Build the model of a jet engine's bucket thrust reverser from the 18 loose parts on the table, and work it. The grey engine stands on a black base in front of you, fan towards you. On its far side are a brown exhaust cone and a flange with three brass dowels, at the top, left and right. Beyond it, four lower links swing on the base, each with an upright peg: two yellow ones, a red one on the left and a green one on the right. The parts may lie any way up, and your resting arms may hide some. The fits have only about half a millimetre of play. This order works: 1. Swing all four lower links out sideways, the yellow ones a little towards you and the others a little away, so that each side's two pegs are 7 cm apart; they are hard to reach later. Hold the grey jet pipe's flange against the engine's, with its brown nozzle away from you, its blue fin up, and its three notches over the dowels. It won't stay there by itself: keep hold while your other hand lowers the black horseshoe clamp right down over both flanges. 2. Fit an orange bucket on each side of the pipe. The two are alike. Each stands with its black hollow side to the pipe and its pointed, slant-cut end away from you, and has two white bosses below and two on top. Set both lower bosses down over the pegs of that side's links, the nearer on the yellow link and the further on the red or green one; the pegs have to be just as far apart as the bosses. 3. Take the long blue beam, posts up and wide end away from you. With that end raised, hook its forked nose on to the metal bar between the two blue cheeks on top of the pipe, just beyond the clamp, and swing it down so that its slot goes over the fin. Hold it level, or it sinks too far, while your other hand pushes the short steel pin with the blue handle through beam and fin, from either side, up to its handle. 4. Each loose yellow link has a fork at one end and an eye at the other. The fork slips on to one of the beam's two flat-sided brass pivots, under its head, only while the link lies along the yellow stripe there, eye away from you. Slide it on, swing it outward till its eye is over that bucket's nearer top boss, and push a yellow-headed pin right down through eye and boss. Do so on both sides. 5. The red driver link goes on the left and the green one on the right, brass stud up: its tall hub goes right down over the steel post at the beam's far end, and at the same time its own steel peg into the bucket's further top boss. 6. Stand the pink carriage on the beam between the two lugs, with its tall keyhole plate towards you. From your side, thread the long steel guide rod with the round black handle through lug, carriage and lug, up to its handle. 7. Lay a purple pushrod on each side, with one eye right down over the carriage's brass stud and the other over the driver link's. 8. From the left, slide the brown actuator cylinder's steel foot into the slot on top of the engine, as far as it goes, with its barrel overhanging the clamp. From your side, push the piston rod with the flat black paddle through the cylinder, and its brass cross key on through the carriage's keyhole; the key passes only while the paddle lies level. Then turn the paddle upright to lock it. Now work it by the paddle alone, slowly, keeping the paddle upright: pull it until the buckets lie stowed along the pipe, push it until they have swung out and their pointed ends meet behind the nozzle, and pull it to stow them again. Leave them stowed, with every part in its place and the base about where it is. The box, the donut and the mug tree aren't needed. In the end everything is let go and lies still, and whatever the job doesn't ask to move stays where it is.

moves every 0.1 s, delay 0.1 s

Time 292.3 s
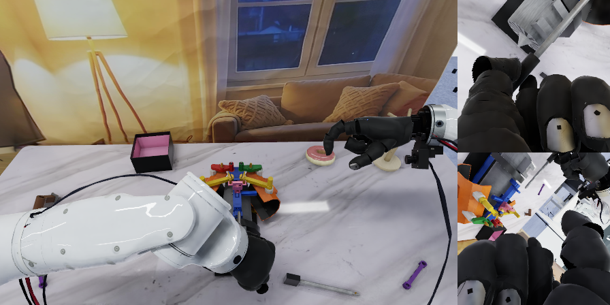C546 R556596338433550446551479417042e610577259 L506635301474594524597526500010e410582280

L500504503e497484507
L497500505
L498498504
L500498503
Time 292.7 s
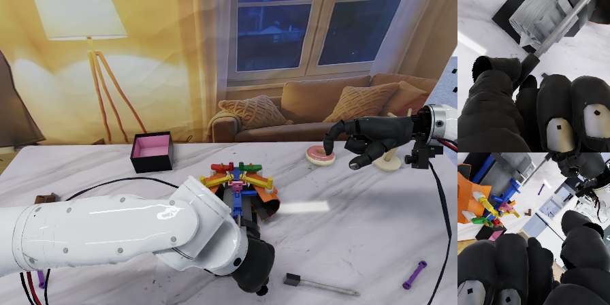C546 R556596338433550446551479417042e610577259 L506637301474594524596527500010e410579282

L500497503
L500497503
L500498502
L501498501
L500499501
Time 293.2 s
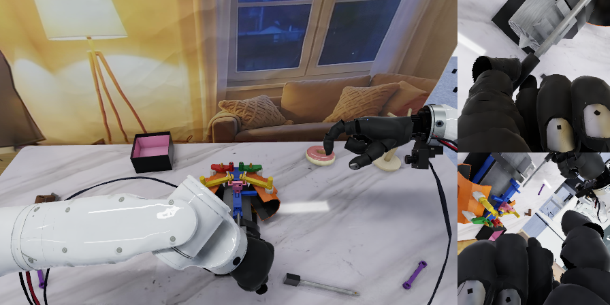C546 R556596338433550446551479417042e610577259 L506636302474594524597526501010e409579282

hold
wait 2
L501504503500499497494
L501508505500498494494
L499508503499498496494
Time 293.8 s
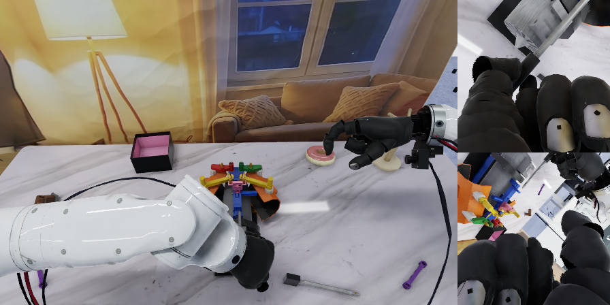C546 R556596338433550446551479417042e610577259 L507637303479594525598522502010e409579281

L499505502e497493502
L500502504e500489506
L498501507
L499501508
